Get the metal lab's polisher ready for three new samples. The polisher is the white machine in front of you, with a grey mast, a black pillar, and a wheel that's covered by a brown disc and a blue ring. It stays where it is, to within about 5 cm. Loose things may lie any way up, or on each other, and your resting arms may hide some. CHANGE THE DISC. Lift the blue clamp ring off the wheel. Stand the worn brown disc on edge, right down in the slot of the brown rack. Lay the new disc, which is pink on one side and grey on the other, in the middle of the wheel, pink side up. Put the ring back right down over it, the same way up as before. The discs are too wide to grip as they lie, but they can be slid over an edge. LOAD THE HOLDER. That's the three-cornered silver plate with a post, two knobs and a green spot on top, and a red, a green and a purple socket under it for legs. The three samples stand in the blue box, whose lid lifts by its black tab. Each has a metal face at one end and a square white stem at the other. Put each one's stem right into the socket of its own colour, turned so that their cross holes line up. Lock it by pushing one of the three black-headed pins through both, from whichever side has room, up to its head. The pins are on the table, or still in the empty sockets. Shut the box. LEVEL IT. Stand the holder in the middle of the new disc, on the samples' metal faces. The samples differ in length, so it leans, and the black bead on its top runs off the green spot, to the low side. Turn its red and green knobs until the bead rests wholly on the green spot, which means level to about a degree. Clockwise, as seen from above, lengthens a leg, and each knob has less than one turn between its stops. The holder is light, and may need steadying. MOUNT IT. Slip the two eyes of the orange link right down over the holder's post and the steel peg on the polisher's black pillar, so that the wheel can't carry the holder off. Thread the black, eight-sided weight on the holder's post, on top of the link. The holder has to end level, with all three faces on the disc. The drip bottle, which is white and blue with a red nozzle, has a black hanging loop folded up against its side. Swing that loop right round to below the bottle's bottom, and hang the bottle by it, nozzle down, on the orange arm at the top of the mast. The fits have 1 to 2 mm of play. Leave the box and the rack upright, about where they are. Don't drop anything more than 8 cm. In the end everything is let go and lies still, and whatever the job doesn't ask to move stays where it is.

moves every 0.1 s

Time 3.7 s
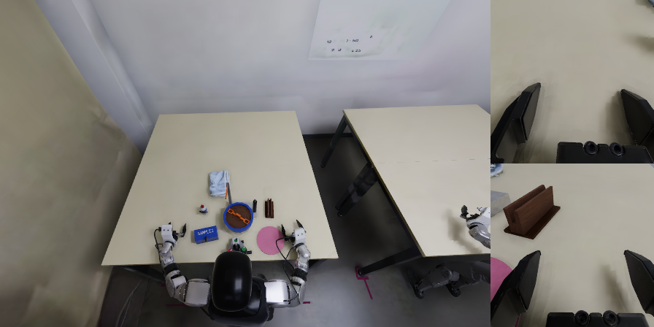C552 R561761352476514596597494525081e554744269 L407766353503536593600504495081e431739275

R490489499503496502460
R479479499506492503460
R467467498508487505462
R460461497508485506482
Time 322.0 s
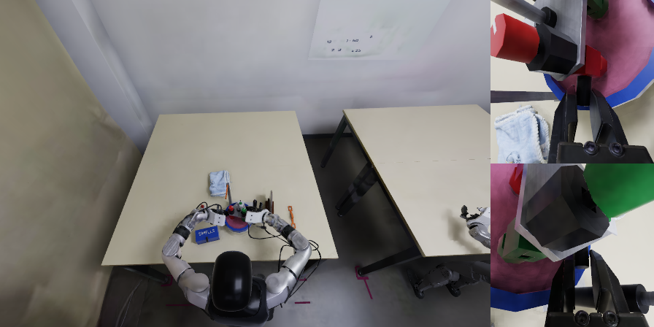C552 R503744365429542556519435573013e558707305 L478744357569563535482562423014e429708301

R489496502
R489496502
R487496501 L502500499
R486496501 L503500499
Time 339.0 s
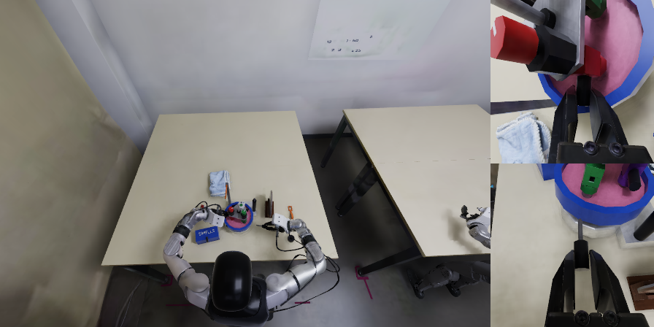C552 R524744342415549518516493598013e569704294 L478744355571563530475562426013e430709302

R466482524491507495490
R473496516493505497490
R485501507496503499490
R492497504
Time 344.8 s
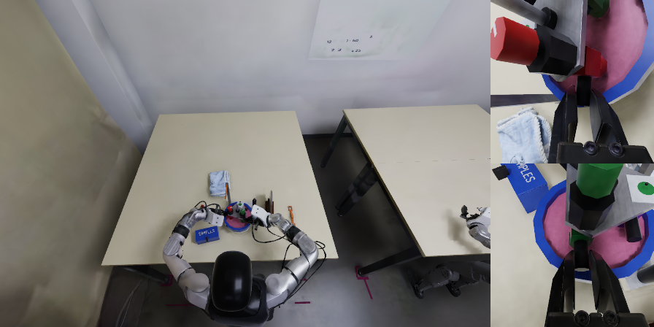C552 R504743348420555524529499596014e563701301 L477744356570564531477562425013e430709302

L505500497
L503500498
L503500498
R498500500500500500524 L503500498
R499500500500500500524 L504500498
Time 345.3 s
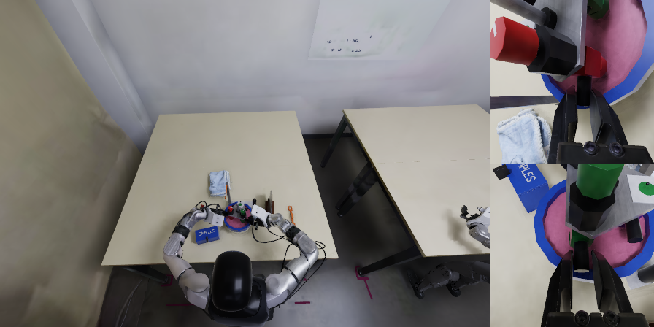C552 R504743348420555524528499596017e563701301 L477744356571563531477563426013e430709302

R499500500500500500519 L503500498
hold
hold
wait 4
R506499498
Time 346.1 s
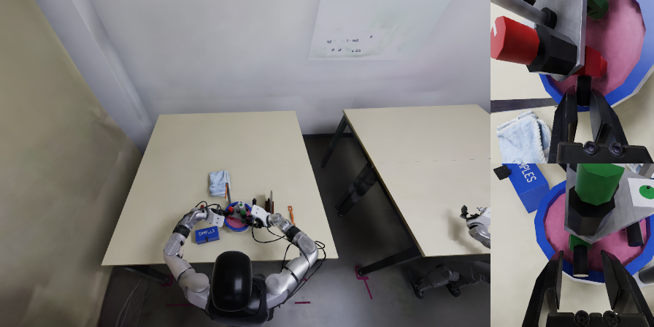C552 R504743348420555524529500596036e563701301 L478744356571563530476563426013e430709302

R512499496
R523490492
R529481489
R523461490
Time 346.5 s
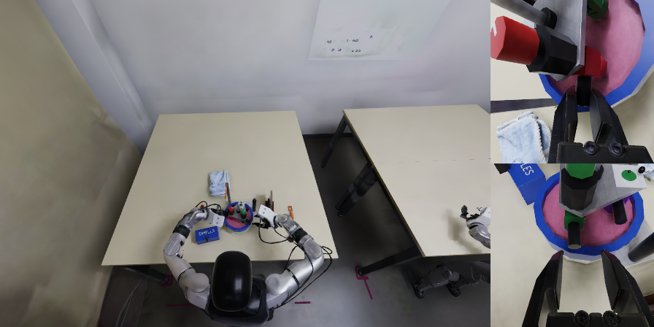C552 R513739346421556526531499595036e567697296 L478744356571563530476563426013e430709302

R512446492
R503443494
R502450495
R501465497
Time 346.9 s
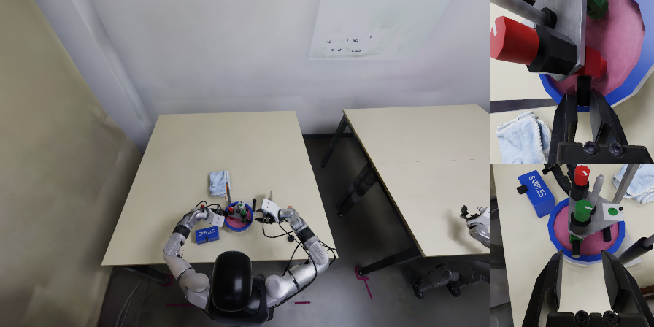C552 R515720345420555525528498596036e568690292 L478744356571563530476563426013e430709302

R502475499
R502486500
R502490501
R501492501
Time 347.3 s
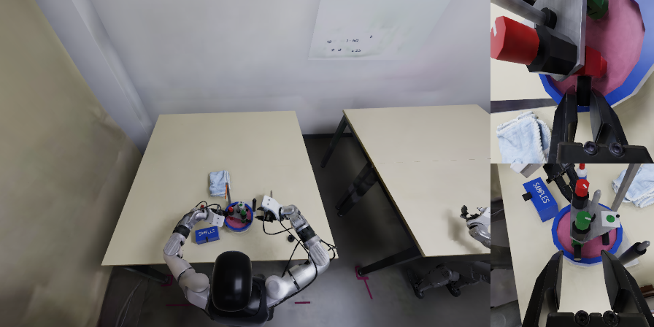C552 R515715344420556524528499596036e567688292 L478744356571563530476562426013e430709302

R501490501
R501493501
R501496501
R501498501
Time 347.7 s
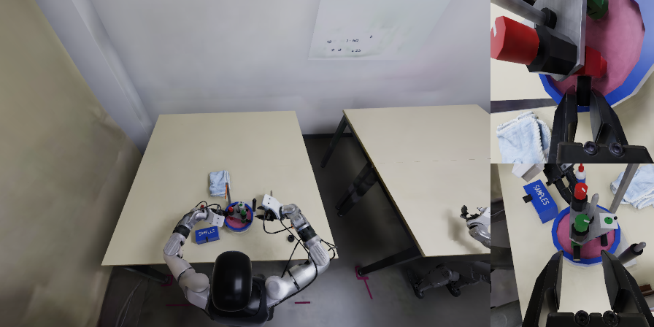C552 R515713344420556524529499596036e567687292 L478744356571563530476562426013e430709302

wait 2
R499498501e500500500
R496498501501501502500e500501501
R491499502501502503500e500503502
R485500502500503503500e499506504
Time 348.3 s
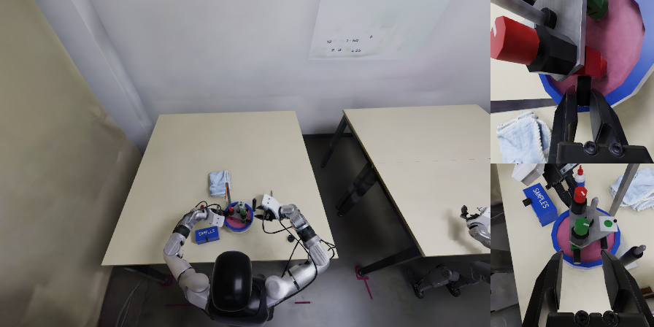C552 R514713345420554525530499595036e567688292 L478744356571563530476562426013e430709302

R481500501500503504500e499507506
R478499500500504505500e499509506
R477498499501505505500e499511506
R476497498501505505500e499513507
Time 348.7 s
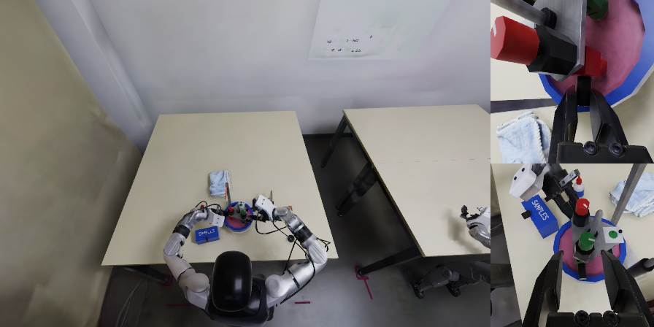C552 R506714345419550529535502594036e567692295 L478744356571563530476562426013e430709302

R477496496501506505500e499515506
R480495495501507506500e500516505
R484495493501508505500e500518504
R488494493502509504500e500519503
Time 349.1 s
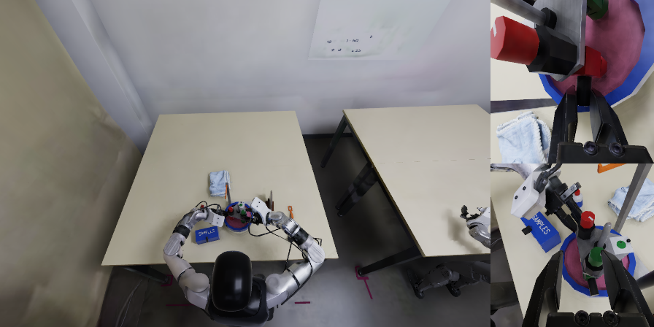C552 R500714344419546537544505590036e567698296 L478744356571563530476562426013e430709302

R492494493503509503500e500521502
R498494493504510503500e501521500
R504494494505511502500e501521498
R509493495506512501500e502521496
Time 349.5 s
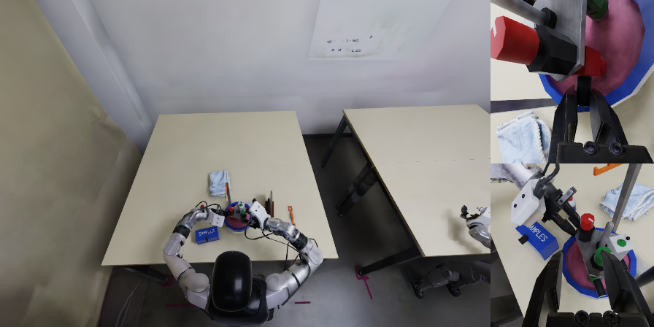C552 R500714342423542548555504583036e567706296 L478744356571563530476562426013e430709302

R512494496507512500500e501520495
R516495497507513500500e501519494
R519497497507513499500e502518493
R520497498506512499500e501516493
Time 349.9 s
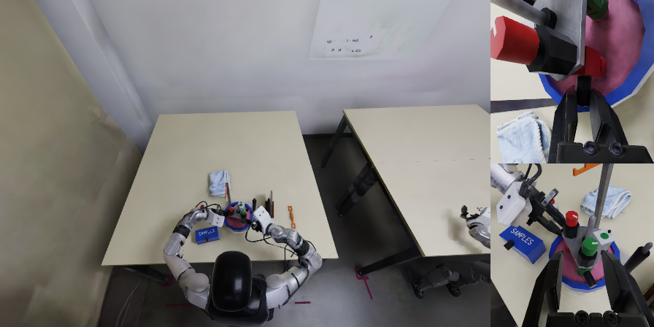C552 R506713341432538562567499574036e567713294 L478744356571563530476562426013e430709302

R519498498506511498500e501513493
R517499499505510498500e501511494
R513500499504508498500e500508495
R508501499502505498500e500505497
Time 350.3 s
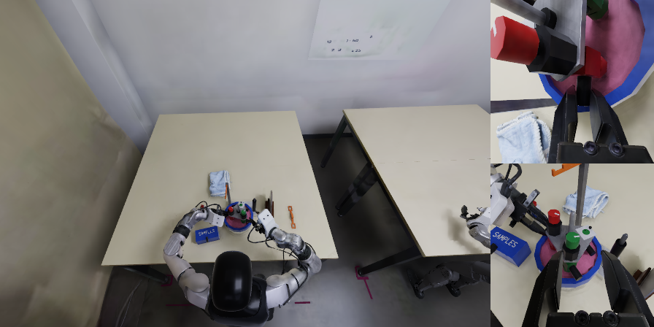C552 R511712341439535571575494566036e567716292 L478744356571563530476562426013e430709302

R504502499e500502498
R501503499
R500504499
R500504499
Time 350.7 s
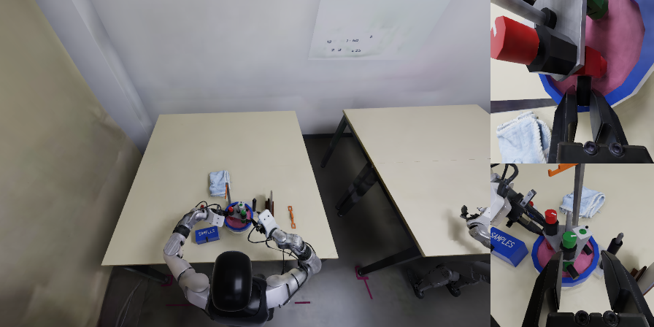C552 R512711341441535573576493565036e567717292 L478744356571563530476562426013e430709302

R500504499
R499504499
R499504499
R499504499
R499504499
R499504499
R499504499
R499504499
R499504499
R499504499
R499504499
R499504499
R500504499
R500504499
R500504500
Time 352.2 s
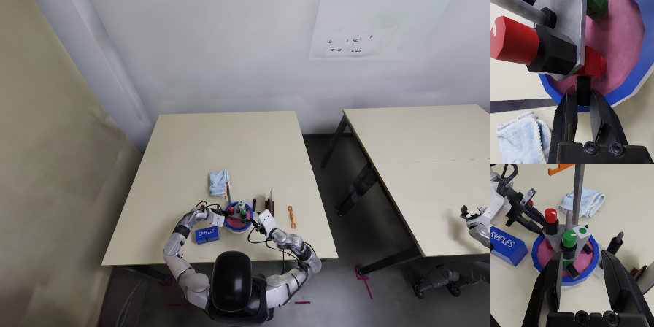C552 R512712341441535573576493565036e567717292 L478744356571563530476562426013e430709302

R500503500
R500503500
R500503500
R500503500
R500503500
R500503500
R500503500
R497514500499505498500
R494526499499510496500
R485533498500515497500
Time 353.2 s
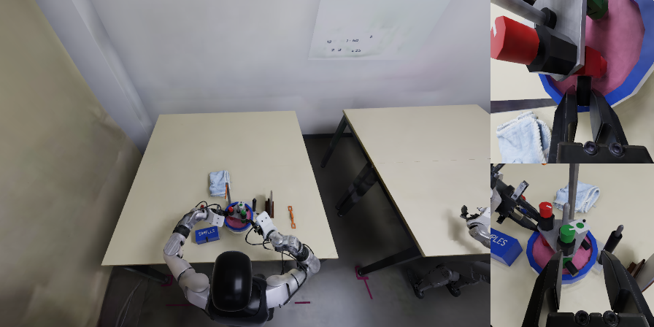C552 R511717341448537577581491558036e565720293 L478744356571563530476562426013e430709302

R477535497502516499500
R474527501506519504500
R476518507510523507500
R484506513512524509500
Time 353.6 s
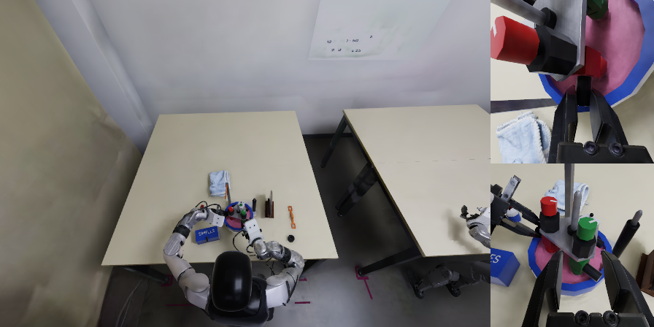C552 R501725341464529589592495539036e554732296 L478744356571563530476562426013e430709302

R490500515513524509500
R499498515510520506500
R500498510508514503500
R502499505505508501500
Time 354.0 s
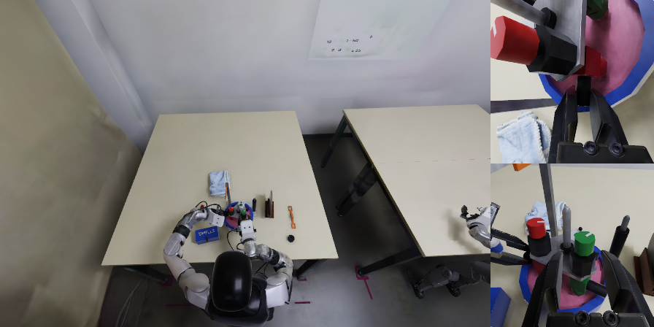C552 R500725346483517597598499518036e544738295 L478744356571563530476562426013e430709302

R500499502503504501500
R499498501502502501500
R498498501502502501500
R497498500
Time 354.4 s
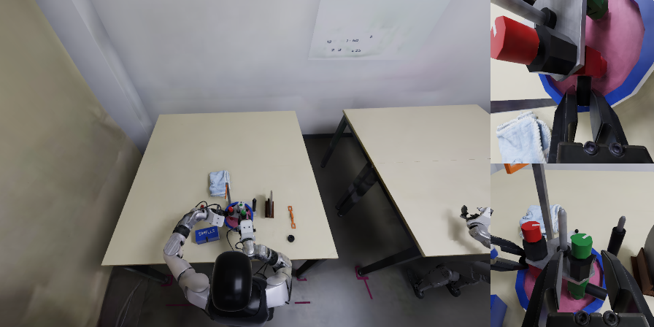C552 R500725347486516598599499514036e543739295 L478744356571563530476562426013e430709302

R497498499e494504498
R498498498e495504498
R499498498
R499496499
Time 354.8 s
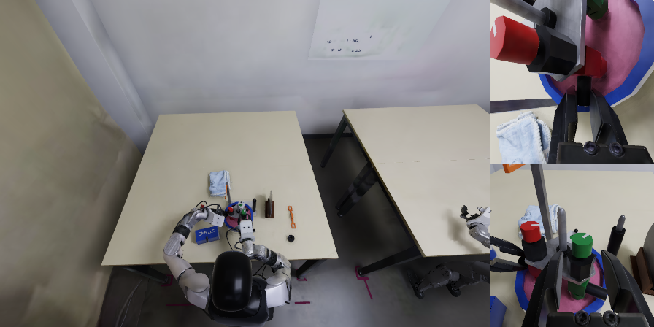C552 R500726347488516598599499513036e542740295 L478744356571563530476562426013e430709302

R498497498
R498497498
R498497498
R498497498
R498497498
R498497498
R498497498
R498497498
R498497498
R499499499
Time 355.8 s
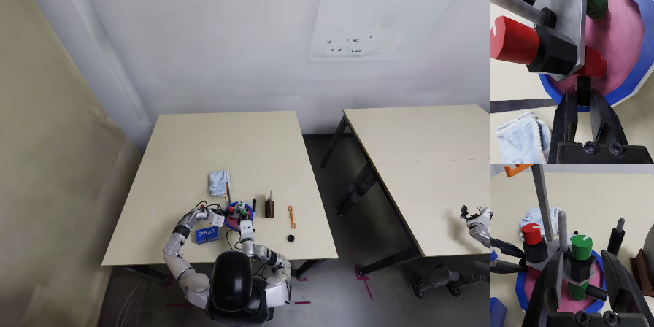C552 R500725347487515598599499513036e542740295 L478744356571563530476562426013e430709302

R499500499
hold
R499502506499501501500
R499504512498501501500
R499504517
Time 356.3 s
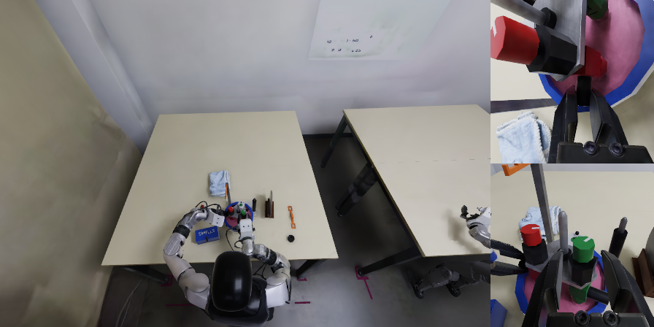C552 R500725348487516598599500513036e541740295 L478744356571563530476562426013e430709302

R500503518
R500501512
R500500506
R500499502
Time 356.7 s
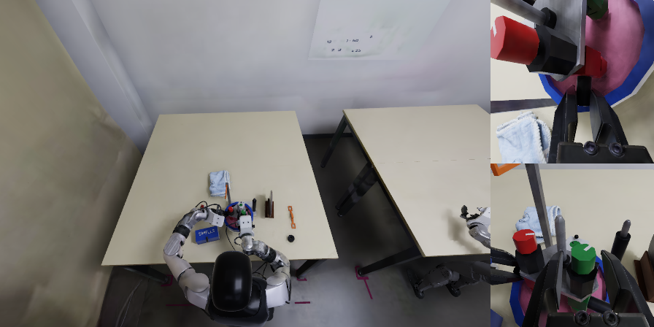C552 R500727353488517598599500512036e541739296 L478744356571563530476562426013e430709302

R500499502
R500499502
hold
hold
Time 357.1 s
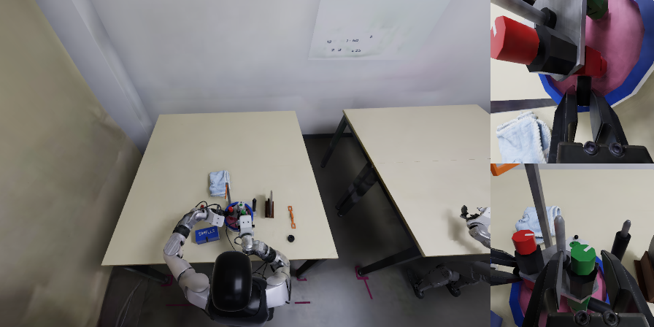C552 R500727353488517598599500512036e541739296 L478744356571563530476562426013e430709302

hold
hold
R500499500500501500464
R500499500500501500464
R500499500500500500478
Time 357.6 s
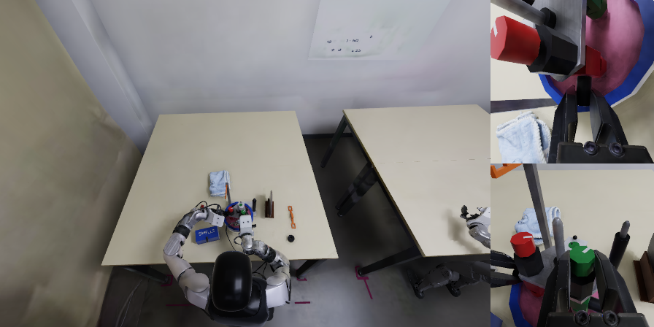C552 R500726353489517598599501511021e541739296 L478744356571563530476562426013e430709302

R500500500500500500480
R500500500500500500480
R499500500500500500480
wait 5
R500500500500499500490
R499500500500491501490
R498499499500484502490
R497499498500479503490 L500500500
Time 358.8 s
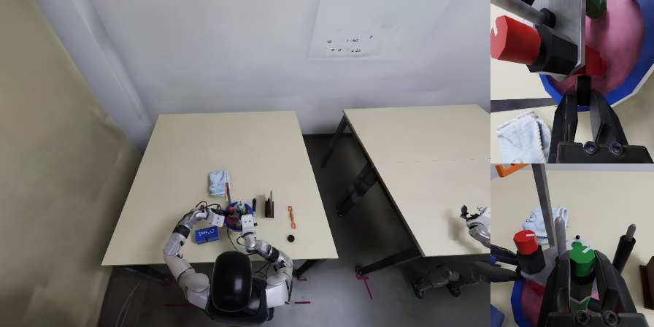C552 R499726353478516596597501523021e545737295 L478744356571563530476562426013e430709302

R497499498500478503490 L500500501
R497499498500477503490 L500499501501500501490
R497499498500476504490
R497500499500476504490
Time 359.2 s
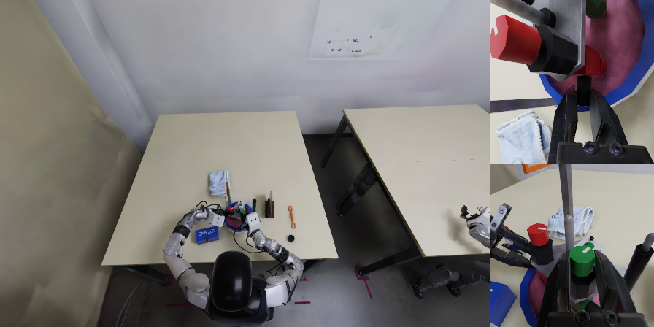C552 R499726353455514588589503545021e554734293 L478744356571564530476562426013e430709302

R497500499500476504490 L500499501
R497499498500476504490 L500499502501500501490
R498499497500476504490
R498499497501476504490
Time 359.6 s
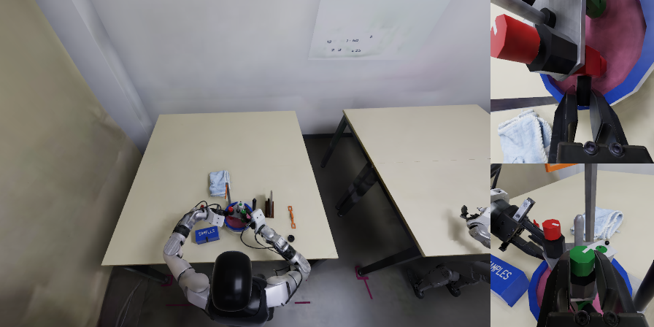C552 R498726353430512570571506570021e560730291 L478744356570564531475563426013e430709302

R498499497501476503490 L500500501502500501490
R498499497501476503490 L500499501
R499500497500476503490 L501500501
R500500497501477503490 L501500501
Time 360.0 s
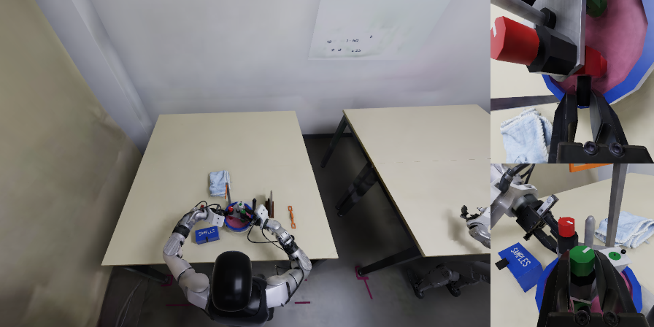C552 R497726352412508547548507587021e560728294 L477744356569565532474563427013e430708302

R500499497501477503490
R500499497501477503490 L501499501
R501499498500477503490 L501500501501500501490
R501499498500479503490 L501500501
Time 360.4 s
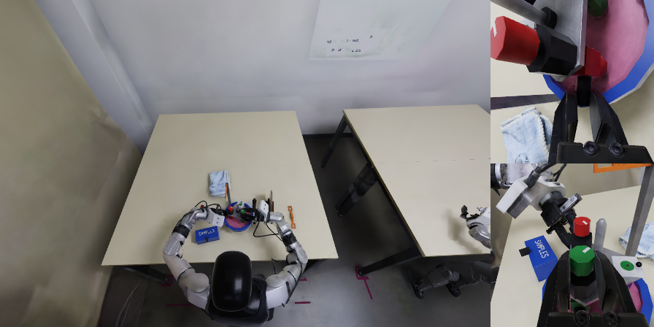C552 R496726351403506524525506597021e557725299 L477744357569565532474564427013e430708302

R502500499501481502490 L502499501
R502500499500489502490
R502500500500496501490
R502498500
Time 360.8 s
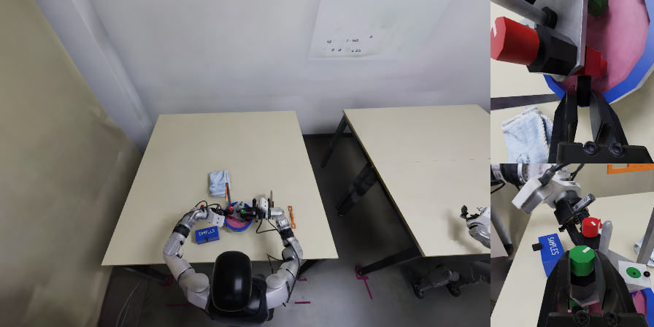C552 R496726351400504508508505600021e553724303 L477743357569565532474564427013e430708302

R502498501
R502498500
R501498501
R501498500
R501498500
R501498500
R501498500
R501498500
R501498500
R501498500
R501498500
R501498500
R501498500
R501498500
R501498500
R501498500
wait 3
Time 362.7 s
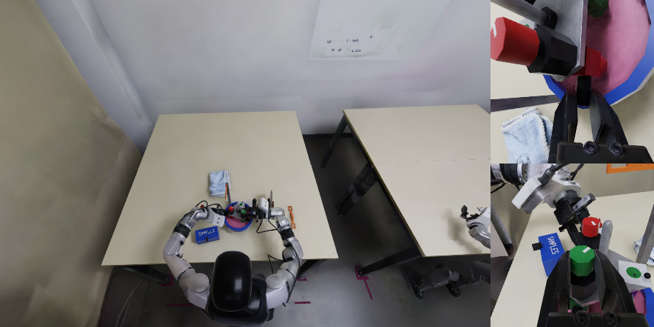C552 R496726351400504508509506599021e553723303 L478743357569565532474564427013e430708302

R500498500500500501516
R500498500500500501516
R500499500500500501514
L496501502
